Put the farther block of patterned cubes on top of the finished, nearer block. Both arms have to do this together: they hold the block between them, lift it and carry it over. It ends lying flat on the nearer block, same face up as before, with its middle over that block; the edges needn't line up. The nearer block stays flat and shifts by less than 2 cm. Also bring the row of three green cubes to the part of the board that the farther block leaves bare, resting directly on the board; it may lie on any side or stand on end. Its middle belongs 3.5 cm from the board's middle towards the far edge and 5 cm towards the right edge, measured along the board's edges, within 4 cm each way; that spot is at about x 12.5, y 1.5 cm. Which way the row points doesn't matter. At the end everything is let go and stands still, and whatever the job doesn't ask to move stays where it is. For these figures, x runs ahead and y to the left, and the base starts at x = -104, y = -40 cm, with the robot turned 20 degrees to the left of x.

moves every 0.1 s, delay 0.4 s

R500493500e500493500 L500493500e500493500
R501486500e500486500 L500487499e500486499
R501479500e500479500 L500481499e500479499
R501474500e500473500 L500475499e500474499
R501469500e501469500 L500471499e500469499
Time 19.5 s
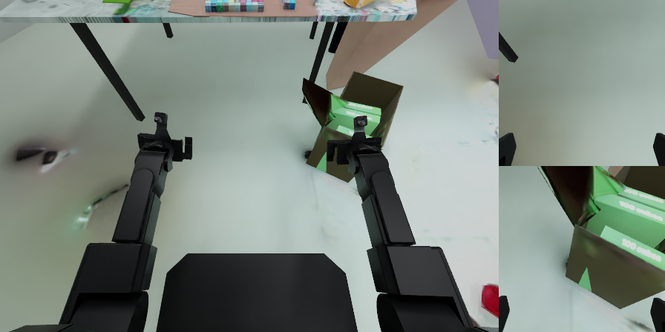C560 R579632348512556582599484497100e582605231 L439630351492554584599515500099e431605234

R501465500e501465500 L500467499e500465499
R501461500e500461500 L500463500e500462499
R502457501e499458500 L500458501e500458499
R502457501e499454500 L499457501e501454499
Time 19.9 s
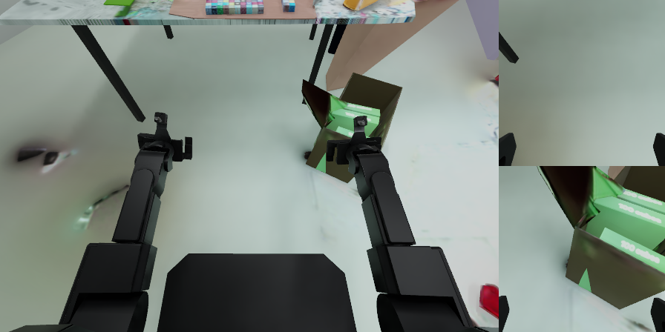C560 R579631348512557582599484497100e582604231 L439629351492555583599515500099e431604234

R503457501e499450500 L499457501e502450499
R504457501e499446500 L500457502e503446499
R504457502e498442500 L500457502e504442499
R504456502e497438500 L499456502e505439499
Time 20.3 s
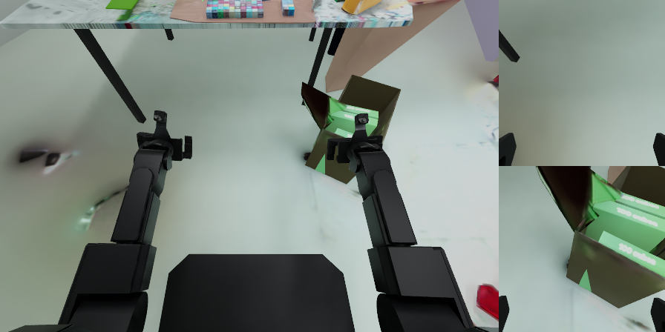C560 R575632353511557581599485497100e579609236 L435631355491556583599515501099e428609238

R503456502e495435499 L500455502e506435499
R503462503e494438499 L500462503e507439499
R503469503e492442499 L500469503e508442498
R503473502e492443499 L499473502e509443498
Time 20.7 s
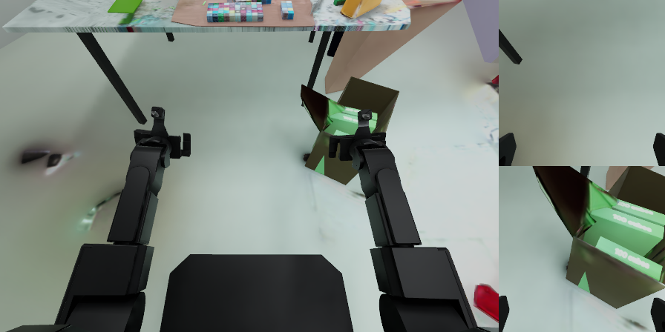C560 R578626349511558581599485497100e583605233 L438625351491556582599515501099e429605234

R503476502e492446499 L499477501e509446498
R503479501e492449499 L499479501e509449498
R503482500e492452499 L499483500e509452498
R502482500e492455499 L499486499e509455498
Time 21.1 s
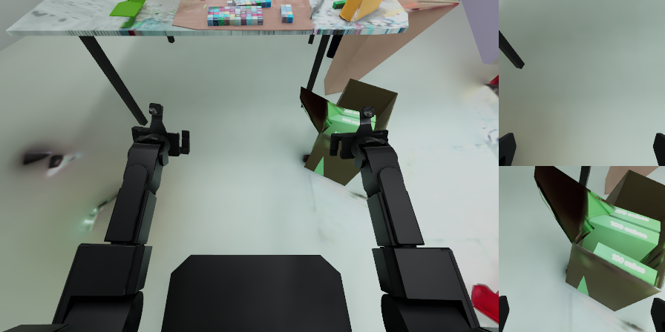C560 R581624349510556582599485498100e587606232 L441623349491555583599515502099e432605233

R502484500e493458499 L499486499e508458498
R501484500e493460499 L499486499e508461498
R500483500e493463499 L501485499e508464498
R499482500e493466499 L501485499e507467498
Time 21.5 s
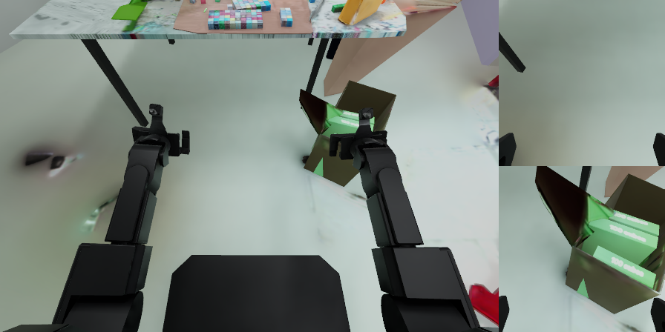C561 R577626344512555582599485497100e581605227 L436623347492553584599515500099e426605230

R498483500e494469499 L500484499e505469498
R499484500e496472500 L499484499e503471499
R500484500e497474500 L500483500e503474500
R500483500e498477500 L501483500e502477500
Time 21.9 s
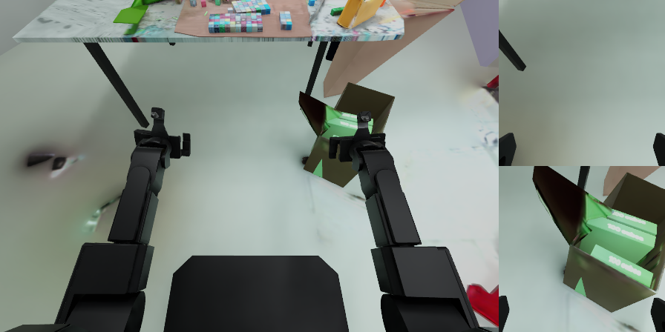C560 R577628348511556582599484498100e582605231 L436626349491554584599515502099e429605232

R500483500e498480500 L501483500e502480500
R500484500e499483500 L500484500e501483500
R500487500e499486500 L500487500e501486500
R499490500e499489500 L500490500e500488500
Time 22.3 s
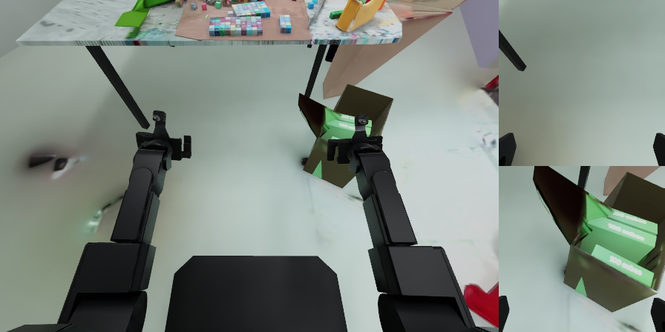C560 R577627352512557582599484497100e581601236 L436625355491554584599515501099e429601238

R499493500 L501493500
R499495501 L501495501
R499496501 L500497501
R499497501 L500497501
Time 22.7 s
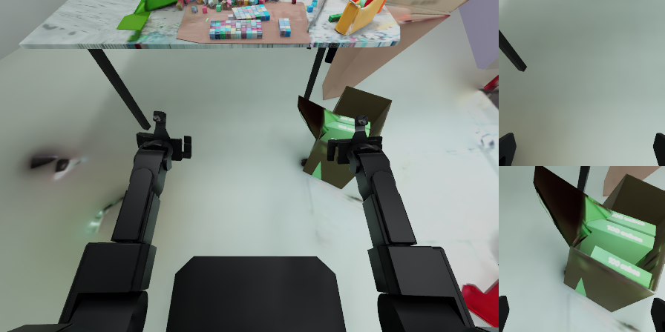C561 R577633348511557581599484498100e581607231 L436630349490555583599515502099e430607232

R500497501 L500497501
R500497501 L500497501
R500498500 L500497501
R500498500 L500498500
L501498500
hold
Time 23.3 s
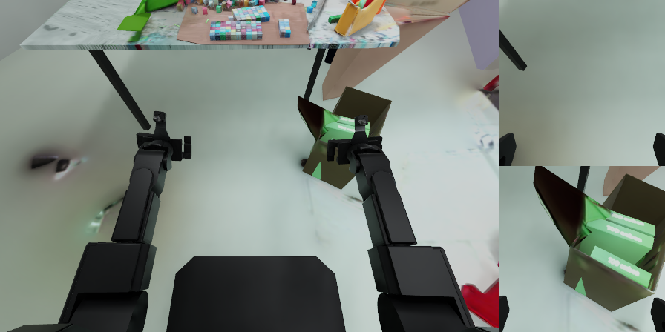C561 R577633348511557582599484498100e581607231 L436631349490555583599515502099e430607232

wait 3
R498494499 L504495499
R496490498500499501500 L509490498500501499500
R490479497500498503486 L518479495500502497486
R485473494499497505486 L526471493499503496486
R481463493500496506480 L538462491500504493480
R479460491499495506487 L542457491501505493487
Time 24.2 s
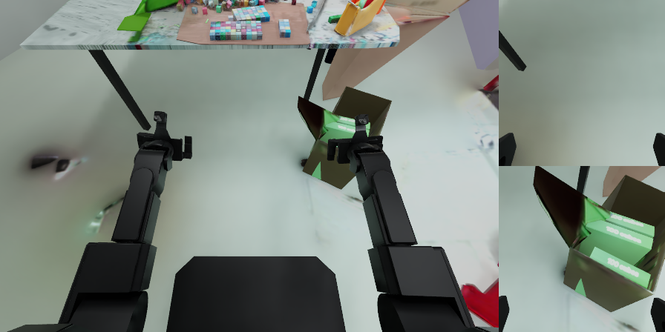C561 R577631348511556582599484498100e581607231 L437630349491555583599515501099e431607232

R478458490500495506480 L543454491501505493479
R478457491501496506487 L541455490500504493487
R477456492501496507480 L541453492501504492480
R477456493500495507487 L542451493502505492487
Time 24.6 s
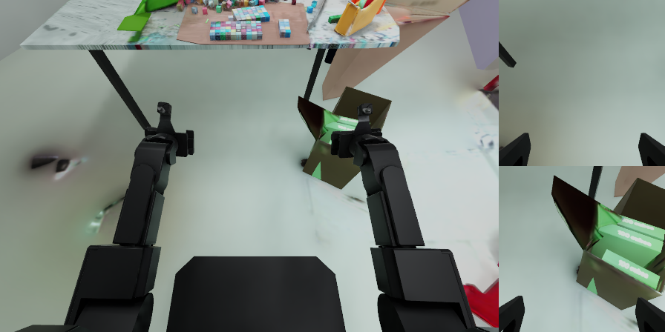C561 R570619345502560580600492504070e581607231 L448619346497559581600509497070e434608232

R479453495501496506480 L541448495502504493479
R479450496502496506487 L540448495502504493487
R476452495502495507480 L541449494502504493480e518496525
R477453495502496507487 L538450493502504493487e514494528
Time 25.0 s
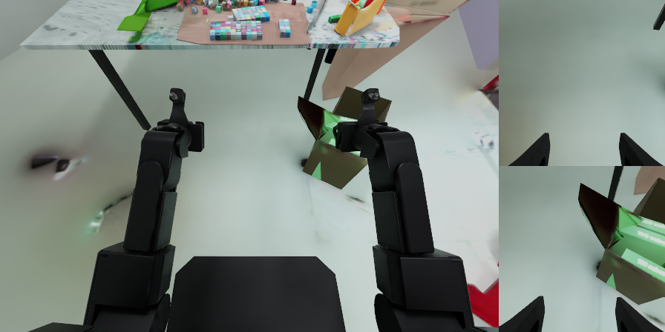C561 R562606340492564576599501510042e579607233 L464606340508563577600500491041e442609235

R479457495501496506486 L534454494502505495486
R480461496502496506494e500494523 L532459495502503495494
R486471498502497504492e507493518 L524468497502502496492
R491481498501497501500 L517477498502502496500e495493519
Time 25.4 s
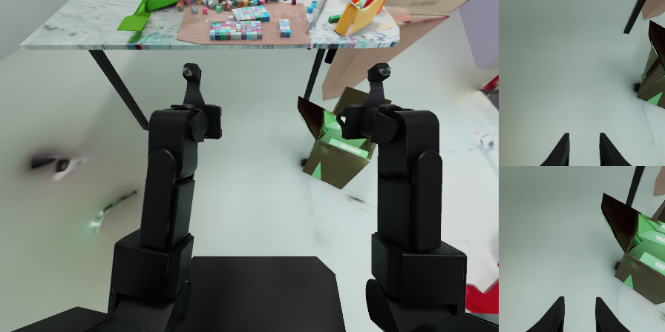C561 R554590337483564575598509515014e577607239 L479591337517564575598490485013e450609242

R500490500 L505486500e487494514
R502494501e509496504 L499491501502502502500
R502497501e509496503 L497495500
R503497501 L498494501
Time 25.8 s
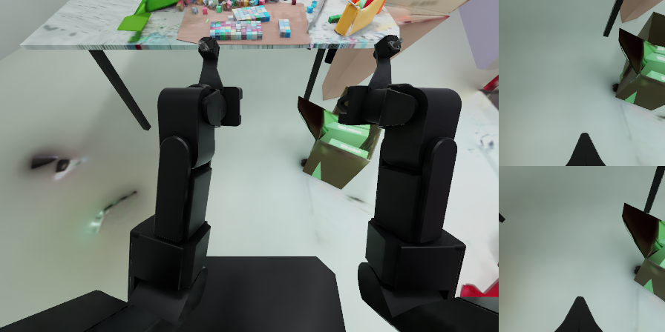C561 R548580335475562574597517519000e575606245 L489580335524563574597482484000e455607249

R503496501 L498494501
R502496501 L498494501
R502497501 L498495501
R501498501 L498496501
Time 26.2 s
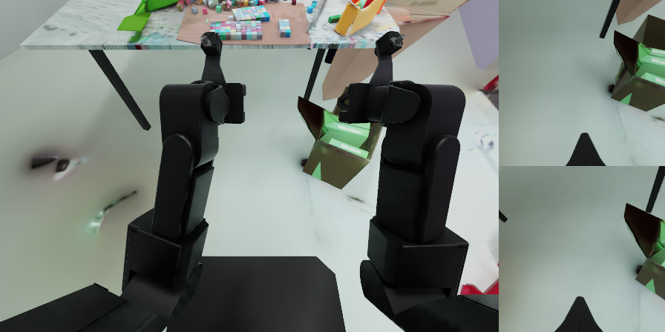C561 R547579335475562574597517519000e576606246 L490580335524563574597484482000e453606251

L498498501
L498499501
hold
B505500501
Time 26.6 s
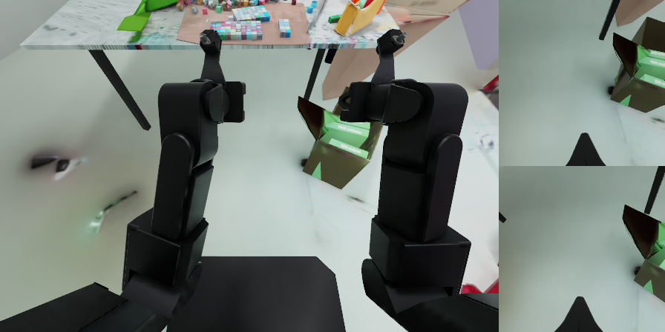C561 R548578335475562574597516519000e577605247 L490579335524562574597484482000e452606252

B510501501
B514502500
B518502500
B520503500
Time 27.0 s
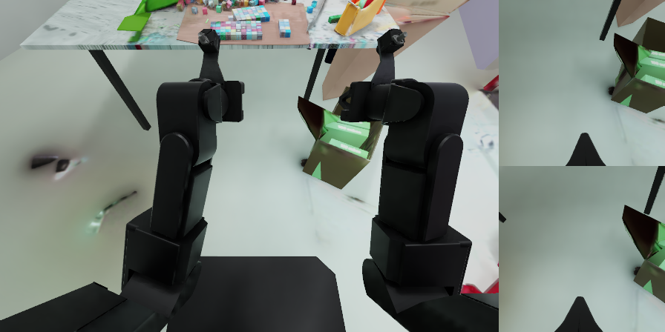C561 R548578335475562574597516519000e577605247 L489579335524563574597484482000e452606252

B520503500
B521504500
B521504500
B521504500
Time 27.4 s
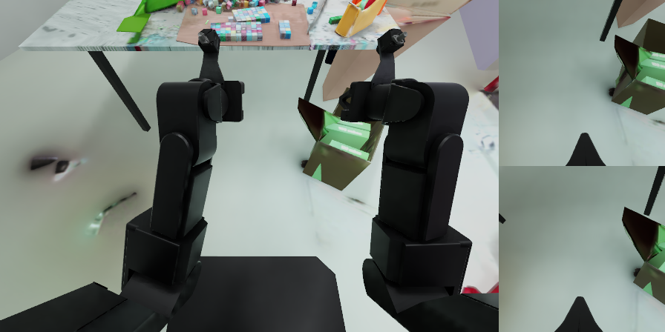C560 R546581338478562575597516516000e573608248 L487581339526562573596484479000e448609257

B521504500
B520503500
B520503500
B520503500
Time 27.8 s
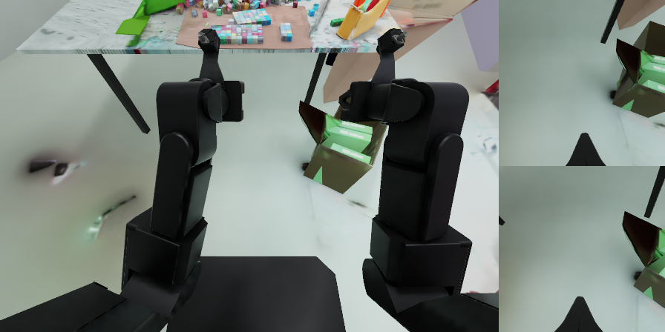C561 R547582336476562575597516518000e575609247 L488583336525562574597484481000e450610253

B520504500
B521504500
B521504500
B521504500
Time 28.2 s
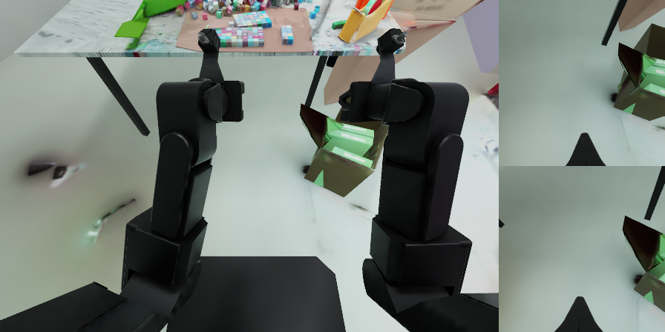C561 R544574337476562575597516518000e572601248 L485575337525562574597484480000e447602255

B521503500
B520503500
B520503500
B520504500
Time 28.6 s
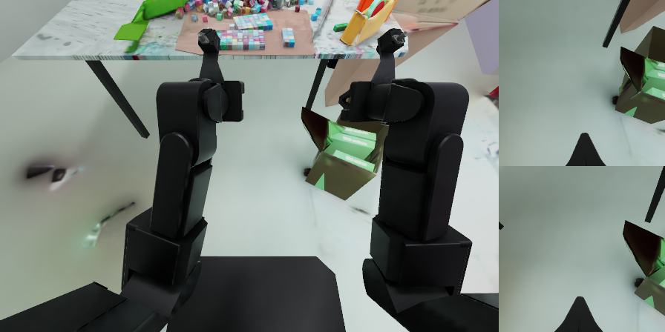C560 R547577339475562574597516519000e577604250 L489578339524562574597484482000e451605255

B520504500
B520504500
B521504500
B521503500
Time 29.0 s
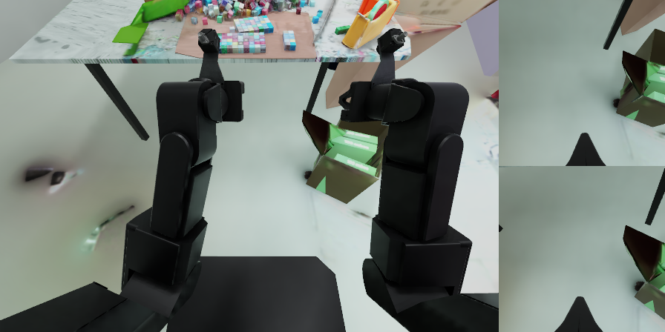C560 R548576337476562575597516518000e577603248 L490577337525562574597484481000e452604254

B521503500
B521503500
B520504500
B520504500
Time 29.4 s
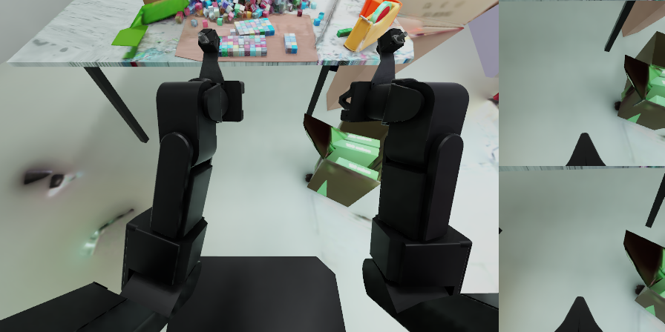C561 R549576336476562575597516518000e578602247 L491576336525562574597484481000e453604253

B520504500
B520504500
B520503500
B521503500
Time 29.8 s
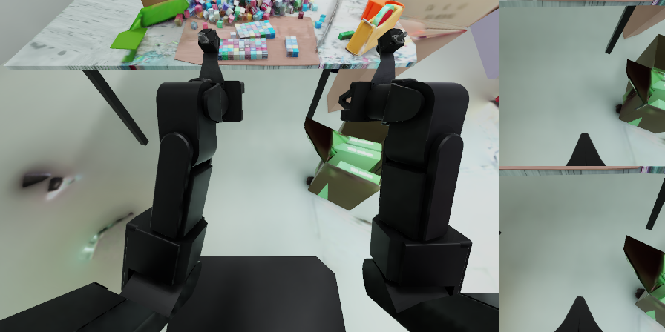C560 R548577339476562575597516518000e577604250 L490578340525562574597484481000e451605257

B521503500
B521504500
B521504500
B520504500
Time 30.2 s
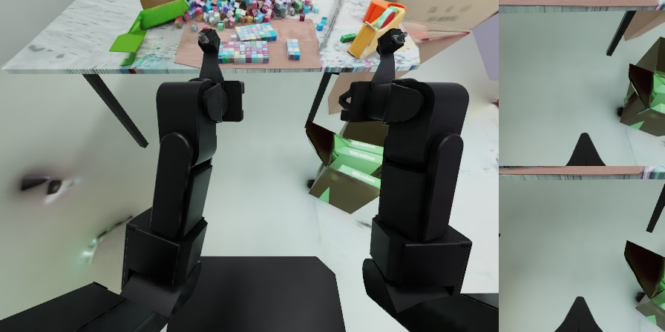C560 R548579342476562575597516518000e577606253 L489579342525562574597484481000e451607259

B520504500
B520503500
B520503500
B521503500
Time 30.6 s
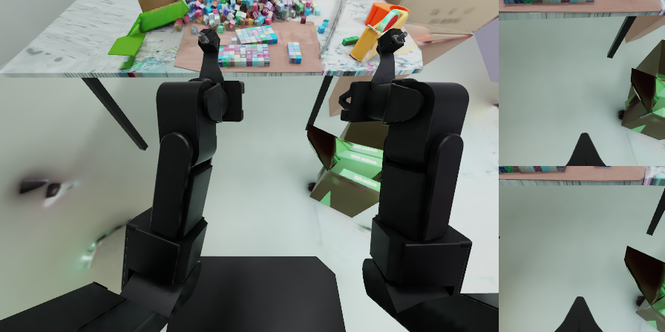C560 R552577339476562575597516518000e581604250 L493577339525562574597484481000e455605256

B521504500
B521504500
B521504500
B520504500
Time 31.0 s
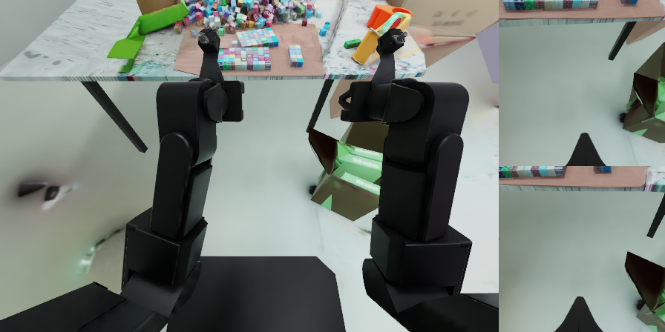C560 R552575337476562575597516518000e581602248 L493576337525562574597484481000e456603254

B520503500
B520503500
B520503500
B520504500
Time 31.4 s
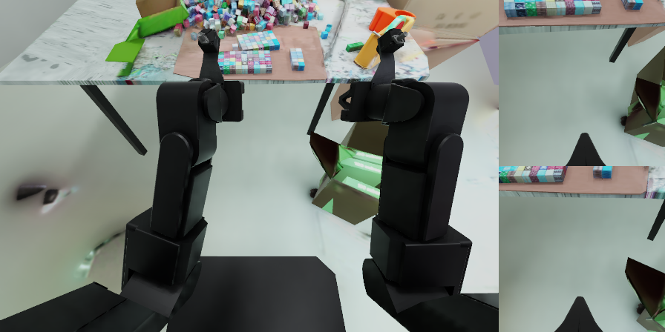C560 R545576340475562574597516519000e574603251 L486576339524562574597484482000e449604256

B521504500
B521504500
B521504500
B521503500
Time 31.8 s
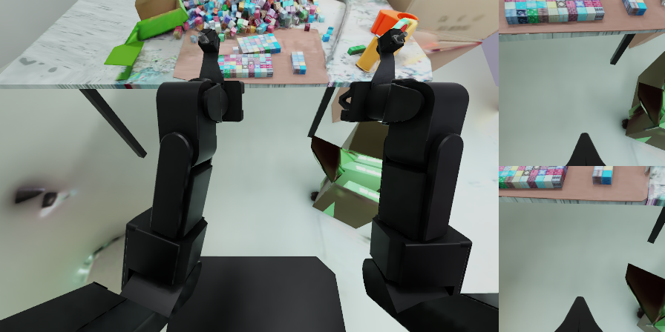C560 R546574340476562575597516518000e575601252 L487575340525562574597484481000e450602257

B520503500
B520503500
B520504500
B520504500
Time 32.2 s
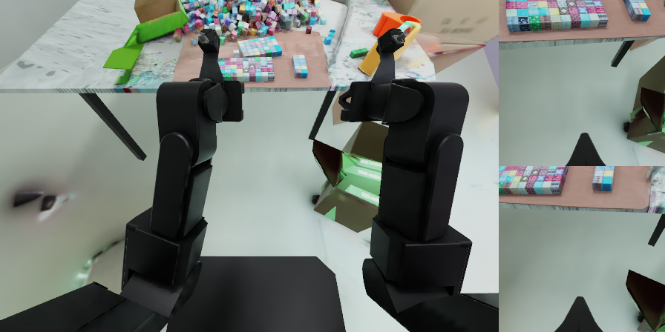C560 R550580336475562574597516519000e580607248 L491580336524562574597484482000e454608253

B520504500
B521504500
B521503500
B521503500
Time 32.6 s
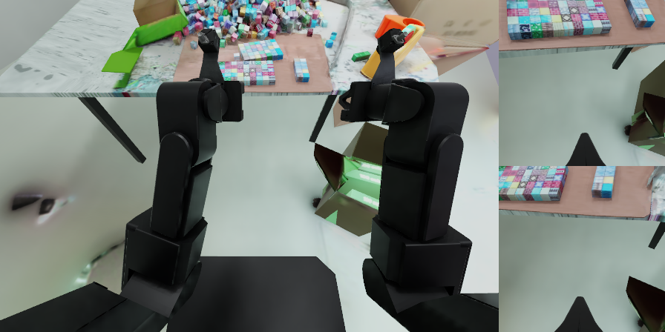C561 R545578338475562574597516519000e575605250 L486578337524562574597484482000e449606254

B521503500
B520504500
B520504500
B520504500
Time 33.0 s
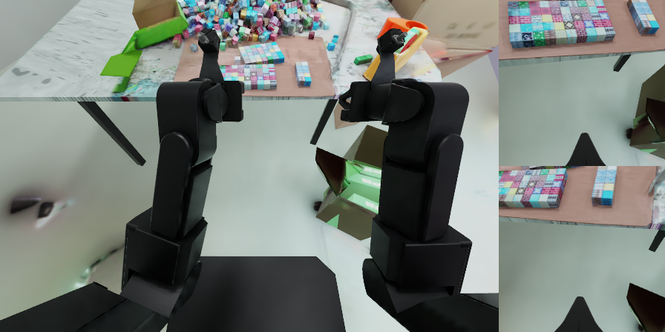C560 R549577338476562575597516518000e577604250 L490577338525562574597484481000e452605256

B520504500
B521503500
B521503500
B521503500
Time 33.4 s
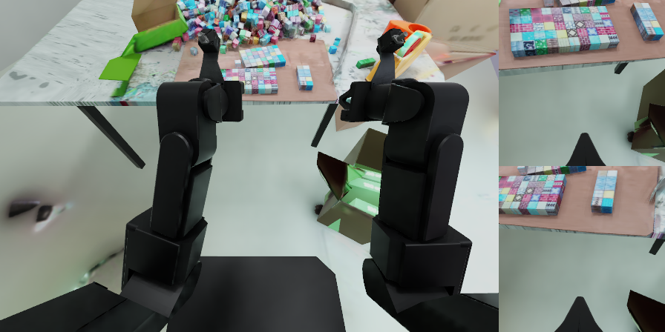C560 R550576335477562575597516517000e578603246 L491577336526562574597484480000e453604254

B521504500
B520504500
B520504500
B520504500
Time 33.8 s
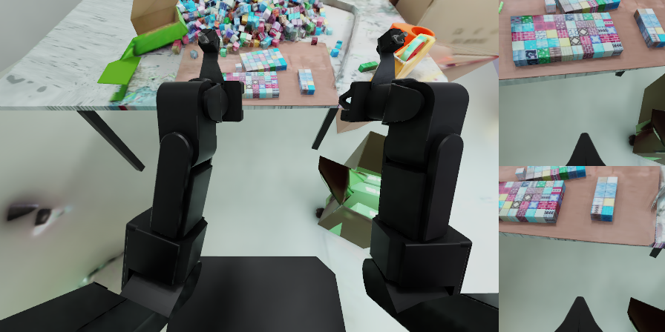C559 R552575340475562574597516519000e581602251 L493575340524562574597484482000e456603256

B520504500
B520503500
B521503500
B521503500
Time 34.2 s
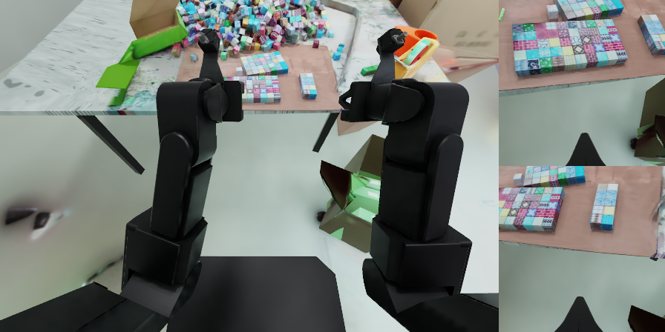C560 R549577340475562574597516519000e578604252 L490577340524562574597484481000e453605257

B521504500
B521504500
B520504500
B520504500
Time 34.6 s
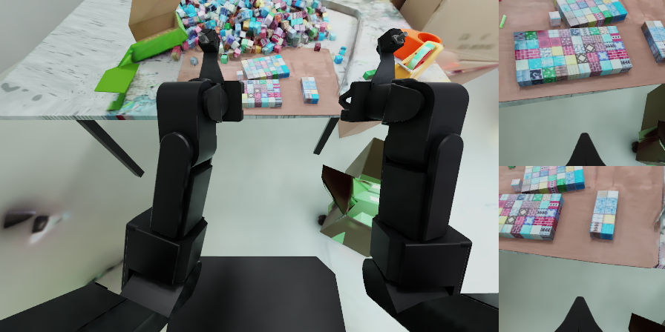C560 R548577337476562575597516518000e576604248 L489578338525562574597484481000e451605255

B520503500
B520503500
B520503500
B521504500
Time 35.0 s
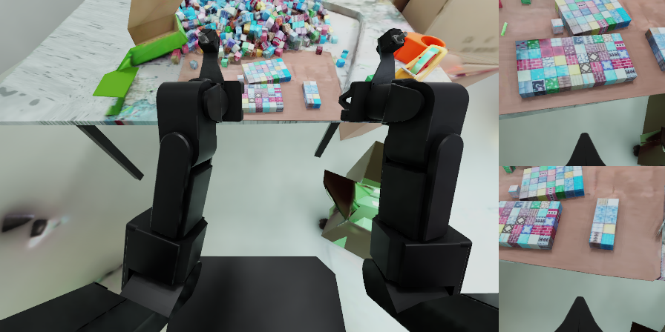C560 R548577337475562574597516519000e578604248 L490578337524562574597484482000e452605253

B521504500
B521504500
B521504500
B520504500
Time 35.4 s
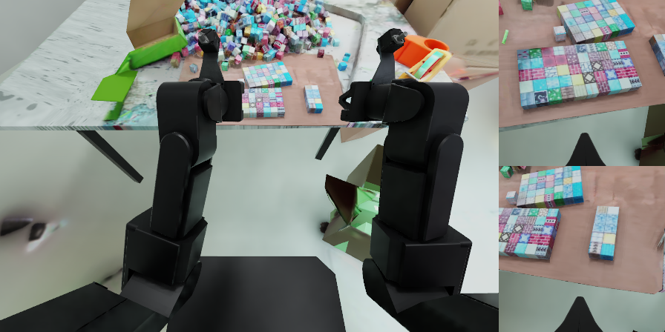C560 R546578340476562574597516519000e575605251 L487579340525562574597484481000e449606257

B520503500
B520503500
B520503500
B521504500
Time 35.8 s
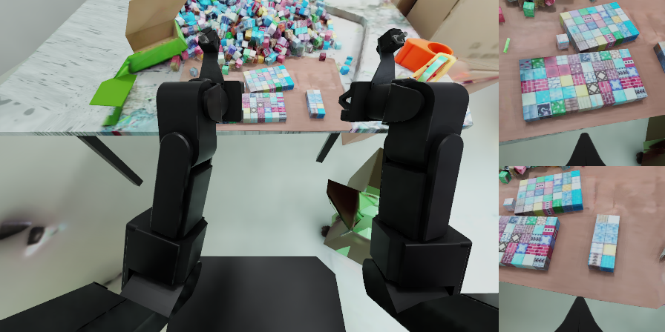C560 R549577337475562574597516519000e579604249 L491577337524562574597484482000e453605254

B521504500
B521504500
B521504500
B520503500
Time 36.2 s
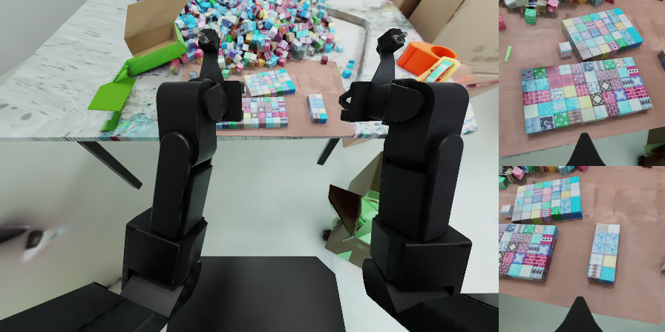C560 R550575336476562575597516518000e578602247 L491575336525562574597484481000e453603253

B520503500
B520503500
B520504500
B520504500
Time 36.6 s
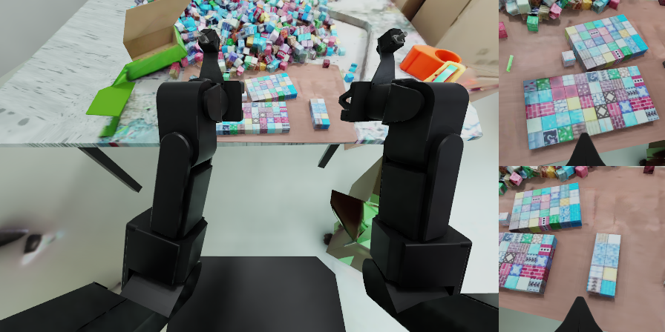C559 R547576339475562574597516519000e577602250 L488576338524562574597484482000e452603255

B521504500
B521504500
B521504500
B521503500
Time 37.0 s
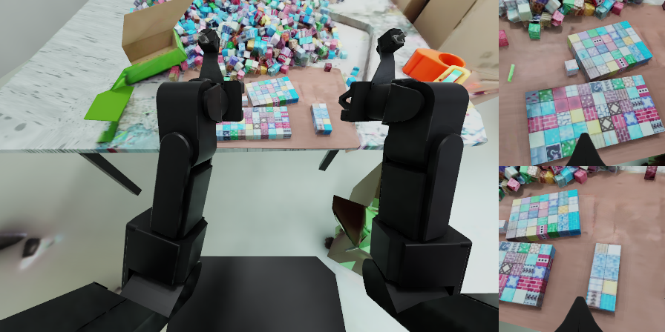C560 R550578334477562575597516516000e577605244 L491579335526562574597484479000e452606253

B520503500
B520503500
B520504500
B520504500
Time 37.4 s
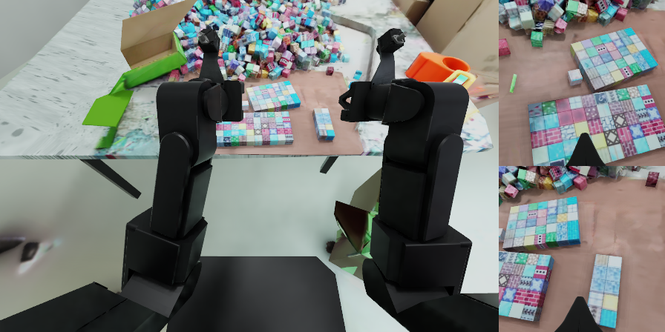C560 R550580337475562574597516519000e579607248 L491580336524562574597484481000e454608253

B521504500
B516503500
B511502500
B506501500
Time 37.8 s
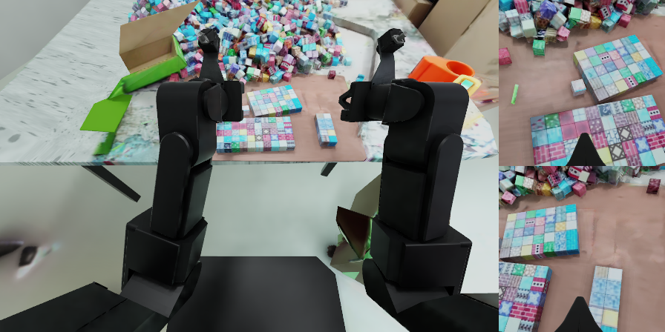C559 R549577339476562575597516518000e578604250 L491578339525562574597484481000e453605256

hold
hold
hold
R499502503499499500500 L501502504498499500500
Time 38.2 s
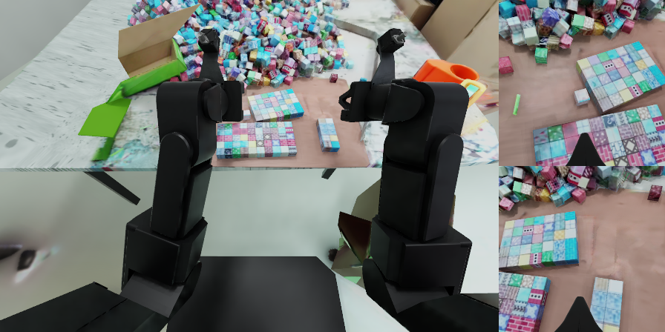C560 R545577337475562574597516519000e574603248 L486577336524562574597484482000e449604253

R498505506498498499500 L502505507496498500500
R495513515495496499500 L505511517492496499500
R494519521493494499500e521487519 L508517525488493499500e503488527
R494524526491494498500e526483523 L513521529486493498500e505485533
R498527526490493496500 L513522531486495501500
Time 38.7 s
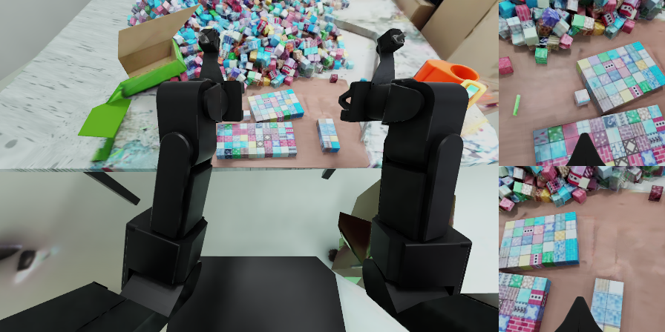C560 R544577337475563574597516520000e576602249 L486577337524564573597484482000e449604256

R497519519493496499500 L508520520488496500500
R496519518493496499500 L511519520489495499500
R494520518493495499500e515484519 L511517520488494498500e499484526
R496518521493496499500e518481522 L511517521488496498500e486477535
